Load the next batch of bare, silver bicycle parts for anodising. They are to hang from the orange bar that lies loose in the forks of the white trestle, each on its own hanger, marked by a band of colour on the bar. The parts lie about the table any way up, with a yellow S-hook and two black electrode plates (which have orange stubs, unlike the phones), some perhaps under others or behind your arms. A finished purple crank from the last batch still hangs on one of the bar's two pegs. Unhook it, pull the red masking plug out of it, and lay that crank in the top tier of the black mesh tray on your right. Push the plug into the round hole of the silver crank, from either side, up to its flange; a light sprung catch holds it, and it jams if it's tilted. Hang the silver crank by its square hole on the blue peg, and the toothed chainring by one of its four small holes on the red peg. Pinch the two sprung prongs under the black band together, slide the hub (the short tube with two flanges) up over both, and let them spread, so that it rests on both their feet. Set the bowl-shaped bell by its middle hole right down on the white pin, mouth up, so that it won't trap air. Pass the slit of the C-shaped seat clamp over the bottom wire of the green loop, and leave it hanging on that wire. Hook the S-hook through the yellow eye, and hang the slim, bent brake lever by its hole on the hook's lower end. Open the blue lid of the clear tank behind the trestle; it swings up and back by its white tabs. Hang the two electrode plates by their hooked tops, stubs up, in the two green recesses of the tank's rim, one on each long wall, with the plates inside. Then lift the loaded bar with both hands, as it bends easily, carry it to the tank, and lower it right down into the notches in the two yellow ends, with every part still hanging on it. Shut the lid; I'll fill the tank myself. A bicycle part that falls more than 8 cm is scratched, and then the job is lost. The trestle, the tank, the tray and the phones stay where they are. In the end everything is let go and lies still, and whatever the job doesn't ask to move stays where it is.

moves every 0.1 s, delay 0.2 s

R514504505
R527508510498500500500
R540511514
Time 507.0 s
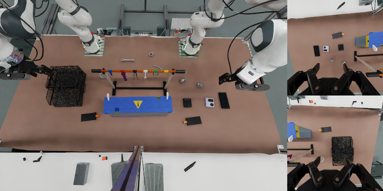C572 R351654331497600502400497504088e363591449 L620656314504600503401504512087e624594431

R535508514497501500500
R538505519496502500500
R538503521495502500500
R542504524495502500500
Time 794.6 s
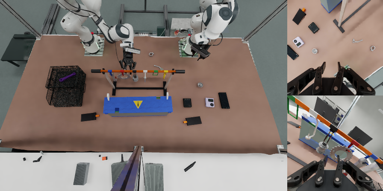C572 R467700358498539408416449480040e388594454 L602694388500600500427500568048e609605507

hold
hold
hold
hold
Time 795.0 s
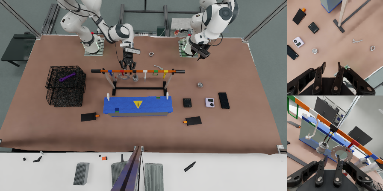C572 R467700358498539408416449480040e389594454 L602694388500600500427500568048e609605507

hold
R500494510
R500489519
R500488520
R498476535
R494465549
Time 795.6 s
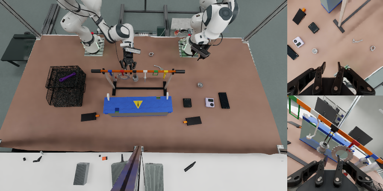C572 R469700359499539408417449479040e388593455 L602694388500600500427500568048e609605507

R490466544
R487472535499502502500
R482482521499502503500
R481490512500502504500
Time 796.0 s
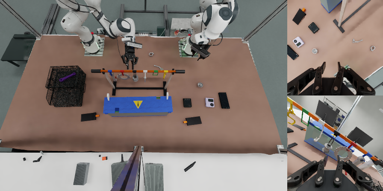C572 R472694369501539408415451479040e386592458 L602694388500600500427500568048e609605507

R483493509500502504500
R485494509500502503500
R488492509
R492493508
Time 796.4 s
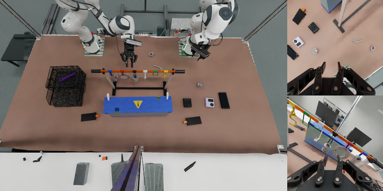C572 R469693370499539408416450480040e383591460 L602694388500600500427500568048e609605507

R495494506
R498497503
hold
R502502498
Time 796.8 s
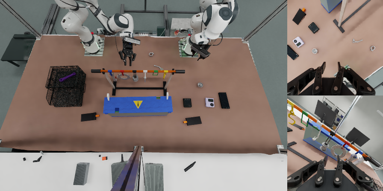C572 R467691372498538408416449481040e380590462 L602694388500600500427500568048e609605507

R503503498
R503503498
R503503498
R503503498
R503503498
R503503498
R503503498
R489497500505502499500 L503504497500494501500
R475492502510505497500 L505509495501488502500
R465486503513506496500 L507512492501484503500
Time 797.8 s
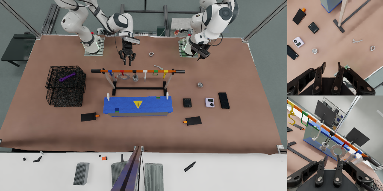C572 R466691372497539408416449481040e379590462 L602694388500600500426500567048e609605507

R458477504515505494500 L509515490501482503500
R451473507515505493500 L510517488502480503500
R448473509514504493500 L509518487503481502500
R446475512514504493500 L508519486503480502500
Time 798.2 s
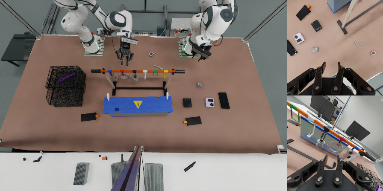C572 R458689372491551415413454482040e372589465 L604697387497600498416499555048e608605506

R446477513515504493500 L506521485504480501500
R449479512514504493500 L505521485504481501500
R450478511514504492500 L505522485504481500500
R450478511514504492500 L505522484504480500500
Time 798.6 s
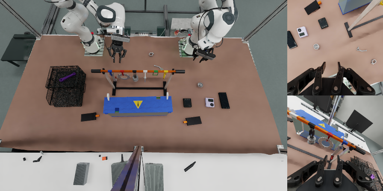C572 R444683375487564424410461482040e356589472 L607700384497600497407498538048e605604503

R452480511514504492500 L504521485504481500500
R451479511514504492500 L504521485504481500500
R449478511513505493500 L505522485504481499500
R450479511513505493500 L504522485503481499500
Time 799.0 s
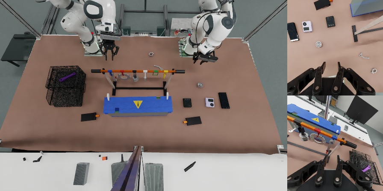C572 R432678377487576436407469482040e343592478 L609705382498600497402499520048e602602498

R450478511513506493500 L504522485503481498500
R450479511513506493500 L503522485502481498500
R452479511512506493500e457525519 L503521485502482498500
R452477510512506493500e461525517 L503522485501482498515
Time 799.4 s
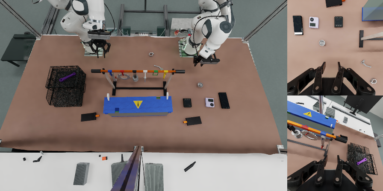C572 R418673379487585449404476485040e332596483 L612709379503600497400503500048e599601494

R452476509513506492500 L503522486501482497515
R456476509513506492500 L502522486501482497514
R456475508513506492500 L502522487501482497513
R455475508513507493500 L502522486500482496512
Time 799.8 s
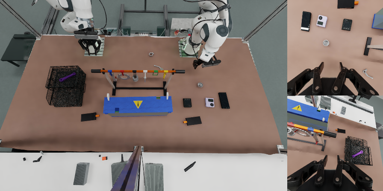C572 R405669382488592463402483489040e323601487 L615713376509600495402508482063e596600489

R456476507512506493500 L501521487500484496512
R455475507513507493500 L501521486499484496500
R454475507513507492500e494509516 L501521486499484495500
R455476507512507493500e497507515 L501520487499484495500
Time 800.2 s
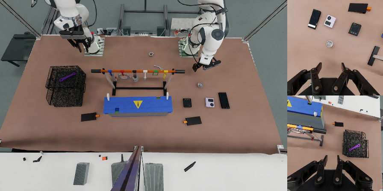C572 R392663385491597478401489494040e319605489 L617717374516599494407513465075e592600485

R454476507512507493500 L502521487498485494500
R454476507513508493500 L501520486498485494500
R457477507513507493500 L500519486498486494500
R470482504508505494500 L500520485496484493500
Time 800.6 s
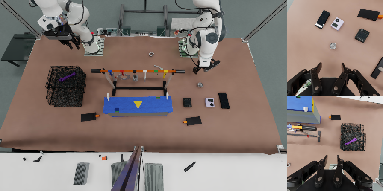C572 R379658387495600493400495500040e318606491 L620721371525597492416517448075e587602481

R483487501504503496500 L500521483495483492500
R493492500 L500522482493482490500
R497495501 L501522482492482489500
R498496500 L501520481490482488500
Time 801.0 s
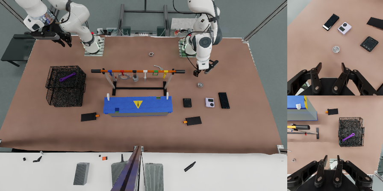C572 R372655388500600501400500503040e318606491 L623726369536593491429521433075e581604476

R497496500 L504517481489482486500
R497496500 L506513481487483484500
R497496500 L508512481486484482500
R498498500 L508511480485485481500
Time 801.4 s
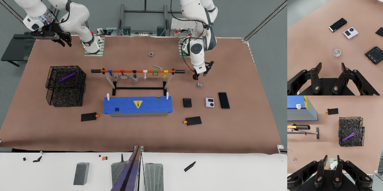C572 R372654388500600501400500504040e318606491 L624733366547587489446519418075e572611470

L507511480485486481500
L503508482489490486500
L501508483489492487500
L499509485490492489500
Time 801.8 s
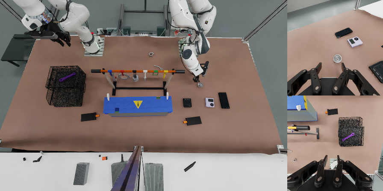C572 R371653388500600501400500504040e318606492 L628736363564576486463514408075e560623470

L497511487490492490500
L494510490494494493500
L494510490494495493500
L494511490494495493500
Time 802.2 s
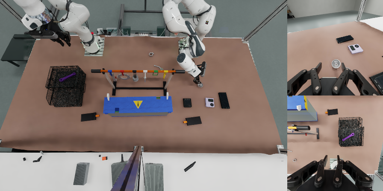C572 R372653388500600500400500504040e318606492 L630737361572567483471507405075e553635471

L494513490493494492500
L494514490493494492500
L493513491495496495500
L492511492497498497500
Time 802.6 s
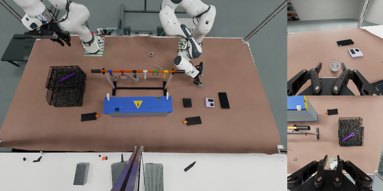C572 R372653388500600500400500504040e318606492 L631738360578560482476502403075e550644472

L491509494
L490509496
L488510498502499502500
L487511498502499502500
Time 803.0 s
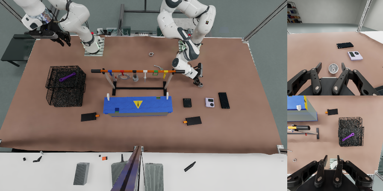C572 R372653388500600500400500504040e318606492 L632738358581555480477499403075e548650473

L489510498502499502500
L493508498
L497504499
hold
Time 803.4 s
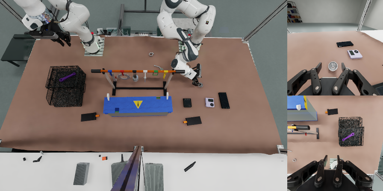C572 R372654388500600501400500504040e318606492 L629741358580557482478500402075e548650472

hold
hold
hold
hold
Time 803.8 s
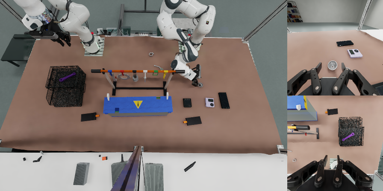C572 R372654388500600501400500504040e318606492 L629741357580557482479500402075e548650471

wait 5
L504512500
L507522498
L511529496
L511523493
L512520489
L511516488
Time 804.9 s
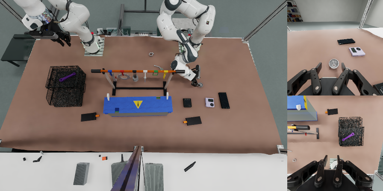C572 R372654388500600501400500504040e318606492 L631747359580558484479501402075e547651469

L509516488
L508513489
L507511489498502498500
L507510489498502498500
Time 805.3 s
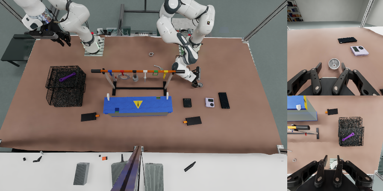C572 R372654388500600501400500504040e318606492 L633751359580558484480502402075e546653466

L506511489
L507511489
L507512489
L507510489
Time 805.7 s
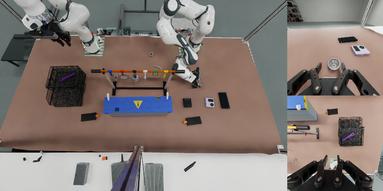C572 R372654388500600501400500504040e318606492 L634754358580558484479502402075e546655464

L505508490
L504505490
L502504491
L502503491
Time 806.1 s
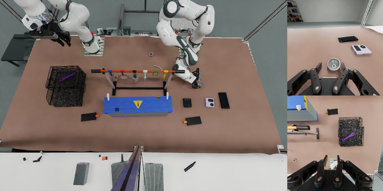C572 R372654388500600500400500504040e318606492 L635755358580557484479502402075e546657463

L502503491
L502503492
L502502495
L501501497
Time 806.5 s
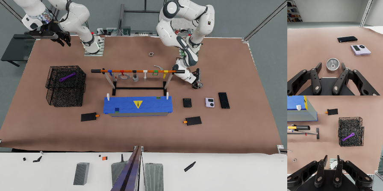C572 R372654388500600500400500504040e318606492 L635756356580557483478501402075e545658462

hold
hold
hold
hold
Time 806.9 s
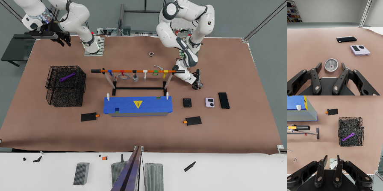C572 R372654388500600500400500504040e318606492 L636756355581556482478500402075e545659461

L500501501
L501503501
L501503501
L501503501
L502501500
L502501500
hold
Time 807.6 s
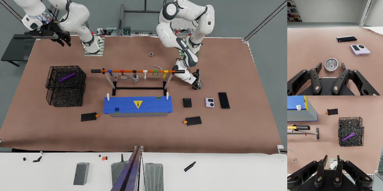C572 R372654388500600500400500504040e318606492 L636757355580557482478500402075e545659461

hold
L500500500500500500460
L500500500500500500460
L499500500500500500460
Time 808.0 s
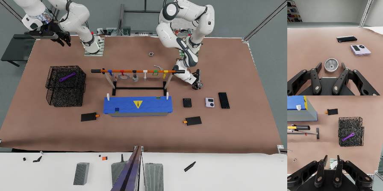C572 R372654388500600500400500504040e318606492 L636757355580557482478500402075e545659461

L499500500500500500460
L500500500500500500460
L499500500500500500460
L500500500500500500460
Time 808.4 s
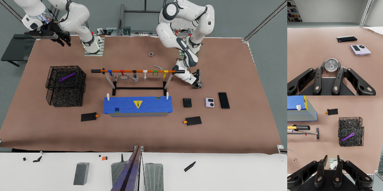C572 R372654388500600500400500504040e318606492 L636757355580557482478500402050e545659461

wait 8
L499493500
L499485500
L499470500
L499456501
L500461505
L501472510503500500490
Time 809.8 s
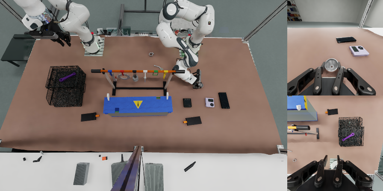C572 R372654388500600500400500504040e318606492 L636753353580556481478498402050e545659462

L502485513504500500490
L502492513504500500490
L503494512505499501490
L502494512505499501490
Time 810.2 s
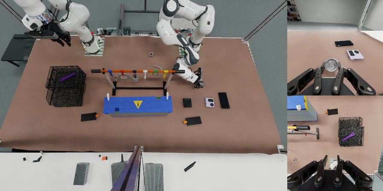C572 R372654388500600500400500504040e318606492 L636747352581556480478496403050e546658465

L501495511504500501490
L499496509503500501490
L497499507
L497500505
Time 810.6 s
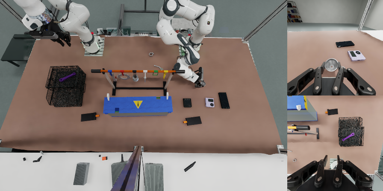C572 R372654388500600500400500504040e318606492 L637746354581555481478499402050e546657465

L498501501
hold
L500501498
L501501497
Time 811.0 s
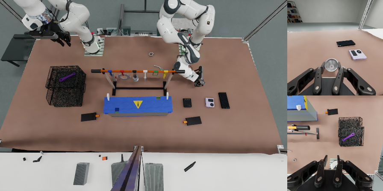C572 R372654388500600500400500504040e318606492 L636746356580557482478501402050e546654466

L502501497
L502501497
L502501497
L501501497
L501501497
L500501497
L500501497
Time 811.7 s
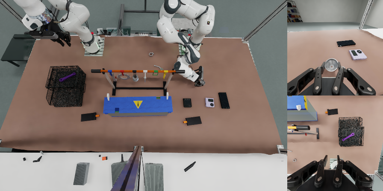C572 R372654388500600500400500504040e318606492 L636746356580557483479501402050e546654466

L499501497
L499501497
L500501498
hold
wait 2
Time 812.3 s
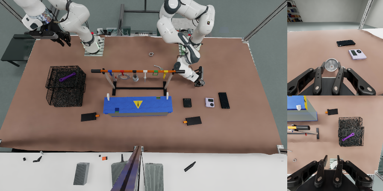C572 R372654388500600500400500504040e318606492 L636746356580557483478501402050e546654465

hold
L501499498
L501499498
L501499498
L487498503499501499490
L472498507499502500490
L459498513499503500490
L463497515
L461492518500503499490
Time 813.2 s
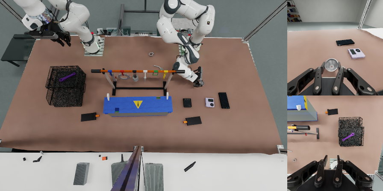C572 R372654388500600500400500504040e318606492 L631747356579558481477500403050e547654468

L462488520500504499490
L459485520500505499490
L468485517500504499490
L468483519500504499490
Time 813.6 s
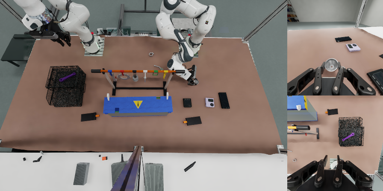C572 R372654388500600500400500504040e318606492 L619747360579557477472500404050e549654479

L467480521500505499490
L464477523500506499490e520483542
L471480521500505500490e518484535
L471480524501505501490
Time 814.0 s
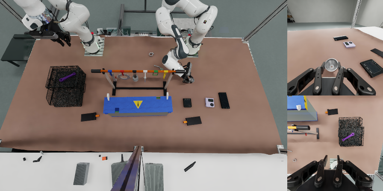C572 R372654388500600500400500504040e318606492 L609743363578556471466499406050e552653489

L471479527502506501490
L468476529503507502490
L476481527503505502490
L468476531503509502490
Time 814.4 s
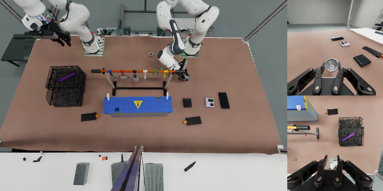C572 R372654388500600500400500504040e318606492 L598737366576554464458498409050e557652499

L461471534504512502490
L451464536504516503490
L446460538506519503490
L445460535507521502490
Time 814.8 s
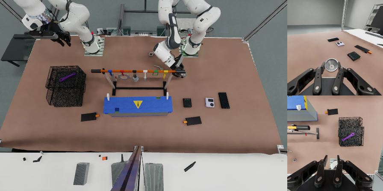C572 R372654388500600500400500504040e318606492 L585728371571552453447496415050e566650510

L447462531508522501490
L455470523509520501490
L462477517509518500490
L465481511509517500490
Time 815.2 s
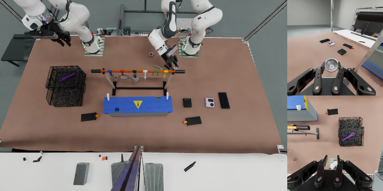C572 R372654388500600500400500504040e318606492 L565714378558552437429495430050e578647522

L475490508509512500490
L473491505509512500490
L469491503508514500490
L462488502508516500490
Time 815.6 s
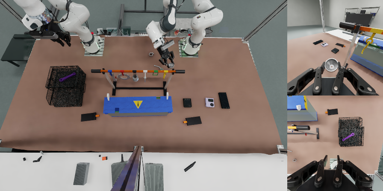C572 R372654388500600500400500504040e318606492 L555707379549552430419496441050e583645525

L471492504508513501490
L470492504509513500490
L468493501509514500490
L462491499509516500490
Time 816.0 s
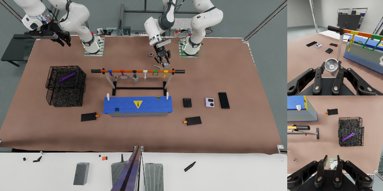C572 R372654388500600500400500504040e318606492 L544702378539551424412497452050e584644525

L471495500508512500490
L470496497508512500490
L467496493508513500490
L461494489508515500490
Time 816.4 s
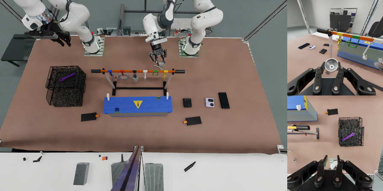C572 R372654388500600500400500504040e318606492 L533699377529551419406497465050e584642524

L470497491508511500490
L469497489509511500490
L465498488508513499490
L461497487508514499490
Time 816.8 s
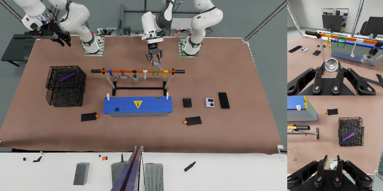C572 R372654388500600500400500504040e318606492 L522695375519551416403498477050e582639521

L468500489508512500490
L472502490508510500490
L475503491508509500490
L477504492508508500490
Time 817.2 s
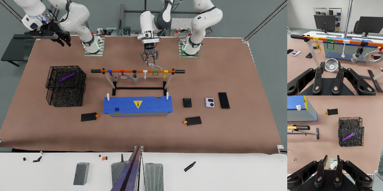C572 R372654388500600500400500504040e318606492 L511693371509552415401499489050e578636517

L480504493507508500490
L483503494507507500490
L487503496507506500490
L489503497507505500490
